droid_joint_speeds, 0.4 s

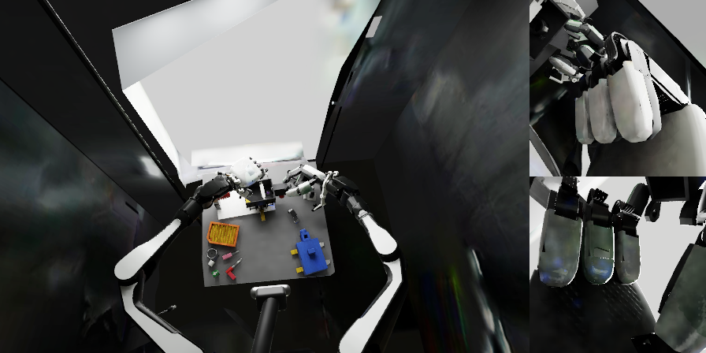R joints -38 -81 113 130 -28 -110, 552 -77 78, -4 98 21, -91 -13 41, 49, tips 46 106 72, 52 35 79, 23 78 2, 36 76 -13, 48 75 -28. L joints 8 -74 81 -79 14 147, 535 47 156, -17 -54 -83, 74 -62 26, 50, tips 29 -113 67, 35 -42 73, 9 -85 -1, 27 -83 -16, 40 -82 -29. Camera 74 8 1189, 43 0 -90, -4 -100 -2

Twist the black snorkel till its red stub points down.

[0.01, 0.01, -0.02, 0.00, 0.01, 0.00, 0.42, 0.000, 0.000, 0.000, 0.000, 0.000, 0.000, 0.000, 0.000, 0.000, 0.000, 0.000, 0.000, 0.000, 0.000, 0.000, 0.00, 0.00, 0.00, 0.00, 0.00, 0.00, 0.44, 0.000, 0.000, 0.000, 0.000, 0.000, 0.000, 0.000, 0.000, 0.000, 0.000, 0.000, 0.000, 0.000, 0.000, 0.000]
